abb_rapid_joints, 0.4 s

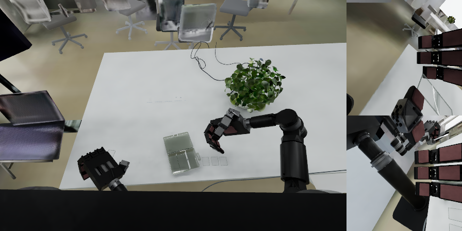R joints 121 -94 -70 -65 33 89 2, 440 -156 260, -6 99 14, -25 12 -96, 27, tips -21 93 159, -34 117 146, -39 139 124, -37 159 99. L joints 78 97 145 67 89 -100 109, 354 365 143, 77 5 -64, -2 -99 -10, 33, tips -22 -99 155, -25 -140 155, -39 -150 124, -39 -169 98. Torso joints 28. Base. Camera 110 -2 948, 57 3 -82, 1 -100 -2
T_ROB_R: MoveAbsJ [121.2,-94.0,-70.0,-65.5,32.6,89.4,2.0], vmax, fine, tool0;
T_ROB_R: g_MoveTo 27.4;
T_ROB_R: Set_thumb [-21.0,93.3,158.9];
T_ROB_R: Set_index [-34.3,116.6,146.0];
T_ROB_R: Set_middle [-38.7,139.1,124.2];
T_ROB_R: Set_ring [-36.7,158.7,99.2];
T_ROB_L: MoveAbsJ [78.0,97.0,145.2,67.1,88.8,-100.1,109.1], vmax, fine, tool0;
T_ROB_L: g_MoveTo 33.2;
T_ROB_L: Set_thumb [-22.4,-99.3,154.7];
T_ROB_L: Set_index [-25.4,-139.6,155.3];
T_ROB_L: Set_middle [-38.6,-150.0,123.9];
T_ROB_L: Set_ring [-38.6,-168.9,98.1];
Set_torso [27.7];
Set_base [0.0,0.0,0.0];

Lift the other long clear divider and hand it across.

T_ROB_R: MoveAbsJ [121.2,-94.2,-70.2,-65.4,32.4,89.3,2.1], vmax, fine, tool0;
T_ROB_R: g_MoveTo 27.1;
T_ROB_R: Set_thumb [-20.9,93.4,158.8];
T_ROB_R: Set_index [-34.4,116.2,145.7];
T_ROB_R: Set_middle [-38.7,138.8,123.9];
T_ROB_R: Set_ring [-36.6,158.8,99.3];
T_ROB_L: MoveAbsJ [79.1,96.5,144.4,70.4,91.0,-95.4,111.2], vmax, fine, tool0;
T_ROB_L: g_MoveTo 32.0;
T_ROB_L: Set_thumb [-22.4,-99.0,155.6];
T_ROB_L: Set_index [-24.6,-140.1,155.6];
T_ROB_L: Set_middle [-38.2,-150.3,124.1];
T_ROB_L: Set_ring [-38.7,-168.6,97.9];
